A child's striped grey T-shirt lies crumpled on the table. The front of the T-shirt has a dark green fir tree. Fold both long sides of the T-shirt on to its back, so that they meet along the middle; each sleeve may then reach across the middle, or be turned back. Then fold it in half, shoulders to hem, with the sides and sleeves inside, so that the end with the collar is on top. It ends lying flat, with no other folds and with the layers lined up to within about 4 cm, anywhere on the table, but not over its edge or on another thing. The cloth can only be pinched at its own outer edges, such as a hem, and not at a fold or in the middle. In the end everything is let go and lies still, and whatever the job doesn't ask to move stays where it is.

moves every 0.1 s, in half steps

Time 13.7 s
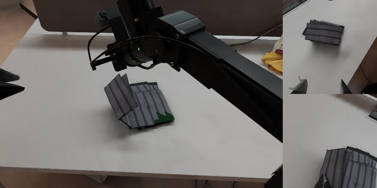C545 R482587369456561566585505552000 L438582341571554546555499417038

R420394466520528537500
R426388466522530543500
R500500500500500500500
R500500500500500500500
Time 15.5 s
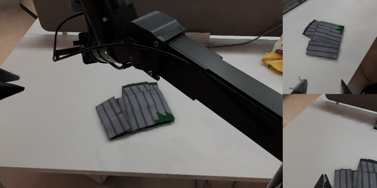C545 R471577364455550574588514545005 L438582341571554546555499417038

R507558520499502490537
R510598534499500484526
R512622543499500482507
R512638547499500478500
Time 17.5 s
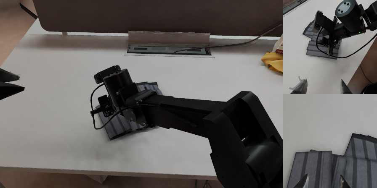C545 R478636381469561573590493543036 L438582341571554546555499417038

hold
R502506498
R506510498
R508510498
R508510500
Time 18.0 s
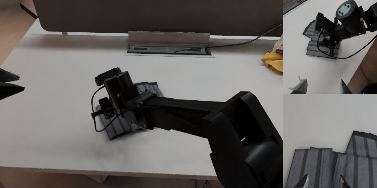C545 R479638380469561573590493544036 L438582341571554546555499417038

R508510500
R508508500
R504510500
R502510500
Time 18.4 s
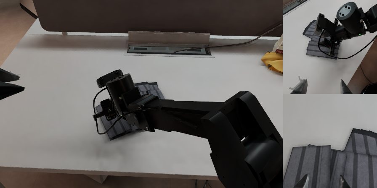C545 R480640380469561573590493543036 L438582341571554546555499417038

R502512500
R502516500
R504518500
R504516500
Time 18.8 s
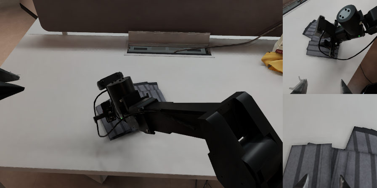C545 R480642380469560573590493544036 L438582341571554546555499417038

R504516500
R502516500
R502514500
R502516500
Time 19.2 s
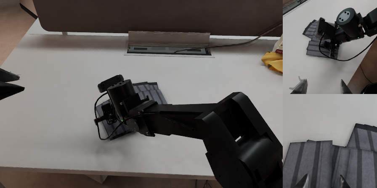C545 R480644380469560573590493544036 L438582341571554546555499417038

R502516500
R502516500
R502516500
R502516500
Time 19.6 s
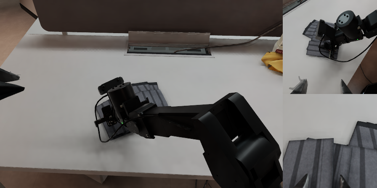C545 R480646380469560574590493544036 L438582341571554546555499417038

R504516500
R504516500
R504518500
R504520498
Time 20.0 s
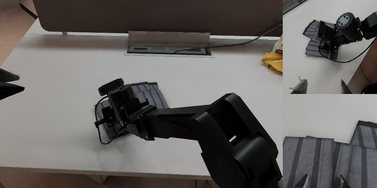C545 R479648381468559574590493543036 L438582341571554546555499417038

R506524496
R506530496
R508530494496500496500
R500500500500500500500
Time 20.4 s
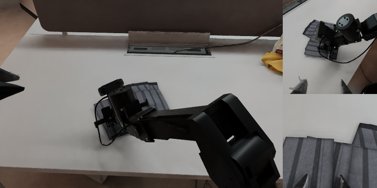C545 R479648381468557576590494543036 L438582341571554546555499417038

R500500500
R502504498
R502506498
R502506498500500500464
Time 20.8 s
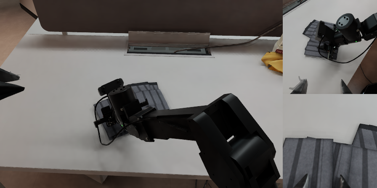C545 R479647382467557576590494543029 L438582341571554546555499417038

R502506498500500500464
R502508498498500498479
R504508498498500498489
R504506498498500498489
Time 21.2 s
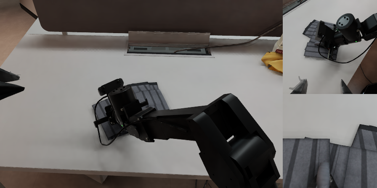C545 R479647382467556576590494543012 L438582341571554546555499417038

R502506498498500498489
R502506498
R502504498
R502504498
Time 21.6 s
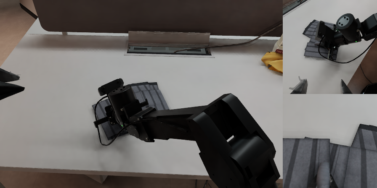C545 R479647382467557576590494543012 L438582341571554546555499417038

R502504498
R502504498
R502504498
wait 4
R486500497496504498490
R470498496494506494490
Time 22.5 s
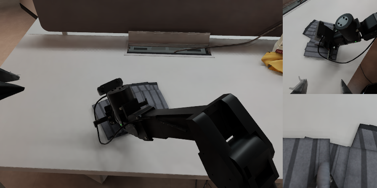C545 R478647382470558575590493542012 L438582341571554546555499417038

R445494491490510493490
R431492486488514491490
R425488482492514496490
R427486484496516500490
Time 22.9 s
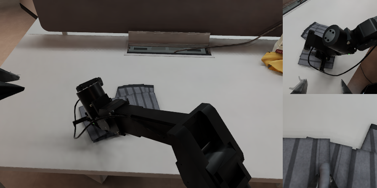C545 R465647379479565573592489537012 L438582341571554546555499417038

R439484491500516502490
R452484494502514504490
R464484498502510506490
R472484501502508506490
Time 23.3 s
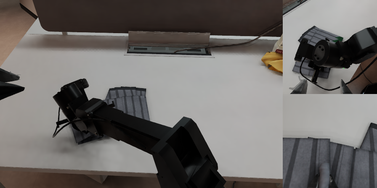C545 R456646377484566574594488531012 L438582341571554546555499417038

R482484503504506506490
R490484503504504506490
R492484504504502506490
R492484506504502506490
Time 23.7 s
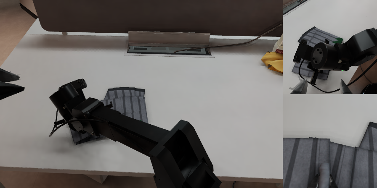C545 R456646377486566574595487530012 L438582341571554546555499417038

R490484507504502508490
R490484507504502508490
R492484506504502506490
R492486504504500506490
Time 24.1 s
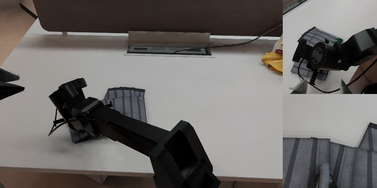C545 R455646378485565574595489529012 L438582341571554546555499417038

R494490502
R496492502
R498490502
R498492500
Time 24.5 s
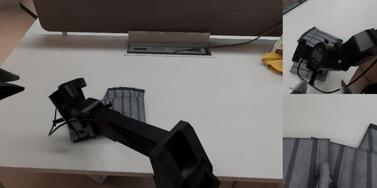C545 R455646378485565575595489529012 L438582341571554546555499417038

R500494500
R500494500
hold
hold
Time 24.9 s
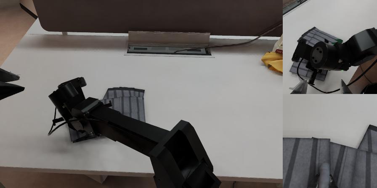C545 R455645378484564575595490529012 L438582341571554546555499417038

hold
hold
hold
hold
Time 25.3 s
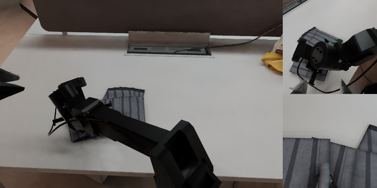C545 R455645378484564575595490529012 L438582341571554546555499417038

hold
hold
hold
R510482501500502502490
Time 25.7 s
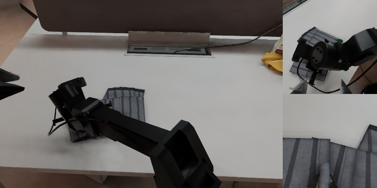C545 R455645378484565575595490529012 L438582341571554546555499417038

R522464501498504504490
R538438502498506508490
R550424503498506508490
R558422505498508506490
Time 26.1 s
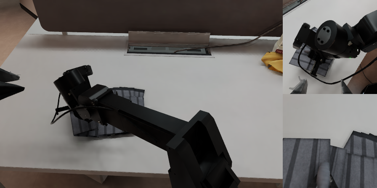C545 R461631378483563575596495526012 L438582341571554546555499417038

R562428505496508504490
R570440504498508492490
R576448504499508480490
R582450504502508470490
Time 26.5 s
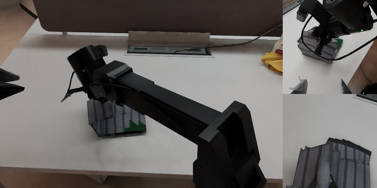C545 R473618379489564576597492521012 L438582341571554546555499417038

R588448505502508468490
R593450509504508470490
R595454509505508472490
R601468511503508480490
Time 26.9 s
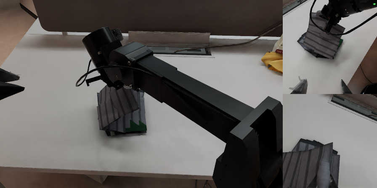C545 R489607380501562578596477517012 L438582341571554546555499417038

R603482509499508488490
R603488513500508494490
R599490513500506496490
R597496513500504498490
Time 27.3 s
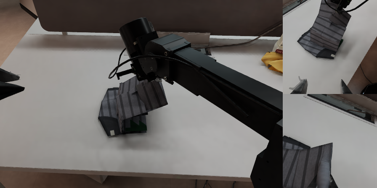C545 R510604382507562578596474512012 L438582341571554546555499417038

R595502511500504498490
R591516511500502500490
R591526511500502504490
R587534512500500506490
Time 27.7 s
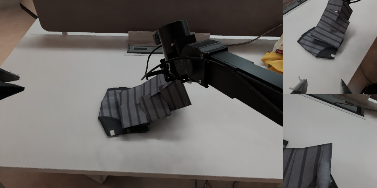C545 R528608383508563577597476510012 L438582341571554546555499417038

R585540514500498506490
R581542514500498506490
R581544514500498506490
R581548512500498508490
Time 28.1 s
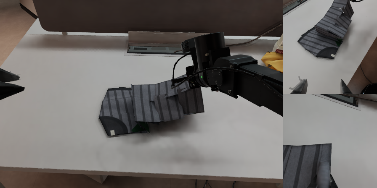C545 R544616385505564577598482510012 L438582341571554546555499417038

R579552512502498508490
R573558510500498508490
R569560510500498508490
R565566513501496510490
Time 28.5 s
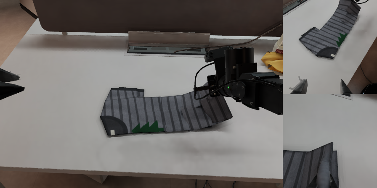C545 R559626386501564577599488509012 L438582341571554546555499417038

R565576511499496510490
R559582509499498510490
R552584507499498512490
R542576506499498510490
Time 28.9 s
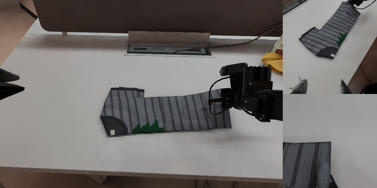C545 R571641387496565576600496509012 L438582341571554546555499417038

R534566506501498510490
R524550505500498506490
R516540503498498504490
R510524501
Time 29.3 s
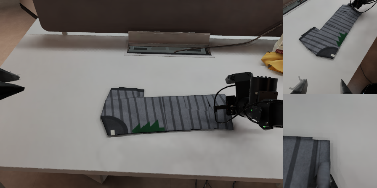C545 R575648387493564576600501509012 L438582341571554546555499417038

R504516500
R502512500
R502512500
R504512500
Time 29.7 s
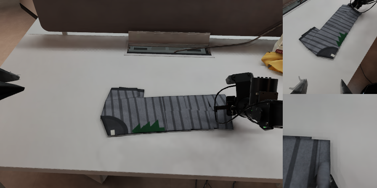C545 R575648387493564576600501509012 L438582341571554546555499417038

R502512500
R502508500
R502504500
hold
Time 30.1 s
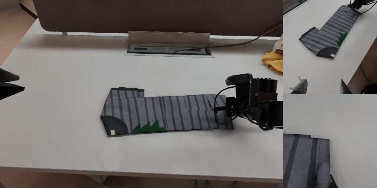C545 R575649387492564576600501509012 L438582341571554546555499417038

hold
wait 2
R500502498500500500526 L513516521502506504500
R500502498500500500526 L528534543504510506500
R501470488500500500518 L546560574509514510500
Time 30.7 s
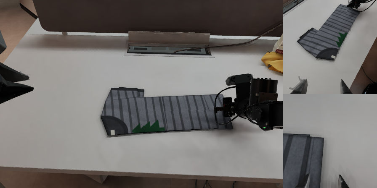C545 R575649387493565576600501509035 L443586345572554543550501414038

R501438480 L555574593513516513500
R489424487502480492500 L559578603517516515500
R476436493501462484500 L559578605517516515500
R462474504501442476500 L559576605519518515500
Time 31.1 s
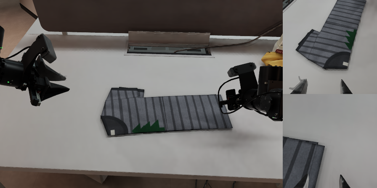C545 R573637386485564575597494524036 L455603364573558537539510408038

R457500514500430470500 L559572605519518515500
R455518520502424468500 L561570603519518515500
R453526518500424466500 L561572603519518515500
R451524519502422466500 L561574601519520515500
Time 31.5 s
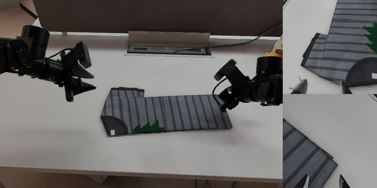C545 R567640392466568565573475564036 L467619383572561532525521405038

R451522519502422466500 L561574601519520515500
R449524517500422468500 L561578597517518515500
R449526513500422468500 L561582595515518513500
R454524506499430472500 L548578576509510510500
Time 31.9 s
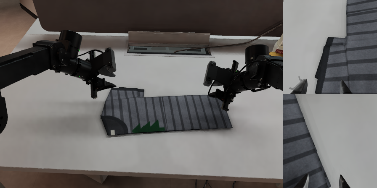C545 R559644398454575548529462588036 L479635402572563529511531406038

R462522500497440476500 L537572556502504506500
R470516496497456484500 L524548539
R476512491495468490500 L518534529
R486504491496482496500 L509516516
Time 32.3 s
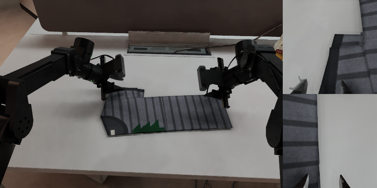C545 R555646400451580536502460592036 L484645409571564529509532406038

R489502489496492500500 L504504504
R493498490 L500498500
R494498492 L500496502
R494498492 L500496502
